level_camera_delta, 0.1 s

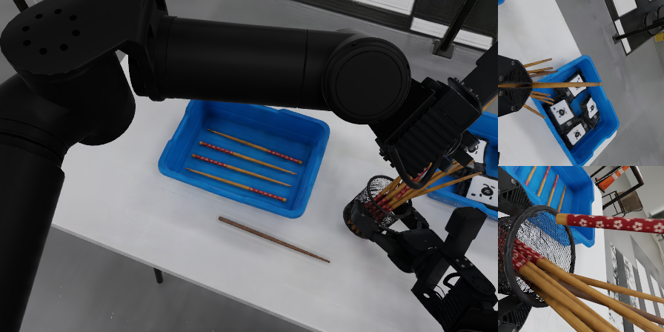R 240 741 309, -35 41 84, 91 36 20, 86. L 299 531 316, 51 77 38, 60 -1 -80, 6. Camera 835, 0 89 46, 100 0 0

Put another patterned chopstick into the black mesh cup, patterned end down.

R500500500500500500459 L524521517506507502494
